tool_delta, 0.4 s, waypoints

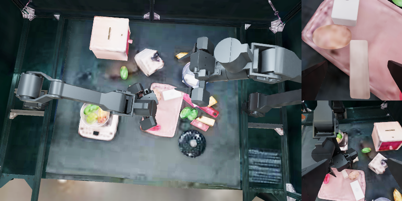R 89 599 197, -78 62 10, 14 1 99, 86. L -3 889 151, 45 88 17, 37 0 -93, 86. Camera 925, 0 98 19, 100 0 0

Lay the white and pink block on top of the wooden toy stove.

R500500500500500500501 L499501505500500501500
